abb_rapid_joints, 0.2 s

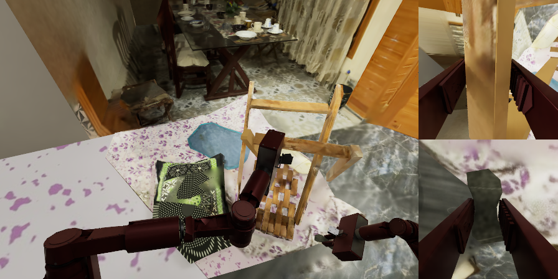R joints 137 -59 -94 -62 49 74 -69, 549 -473 35, 19 26 -95, 81 -59 0, 24. L joints 6 103 -3 -70 25 52 -1, 698 -211 472, 85 -50 -16, -19 0 -98, 39. Base. Camera 257 2 922, 71 1 -70, 0 -100 -2
T_ROB_R: MoveAbsJ [136.7,-58.7,-94.0,-62.0,49.0,74.5,-68.8], vmax, fine, tool0;
T_ROB_R: g_MoveTo 24.3;
T_ROB_L: MoveAbsJ [6.2,102.9,-2.8,-69.5,25.3,52.0,-0.7], vmax, fine, tool0;
T_ROB_L: g_MoveTo 39.1;
Set_base [0.0,0.0,0.0];

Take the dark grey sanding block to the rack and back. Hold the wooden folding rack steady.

T_ROB_R: MoveAbsJ [136.8,-58.7,-94.0,-61.4,49.0,74.1,-69.2], vmax, fine, tool0;
T_ROB_R: g_MoveTo 0.0;
T_ROB_L: g_MoveTo 28.3;
Set_base [-0.3,0.0,0.0];
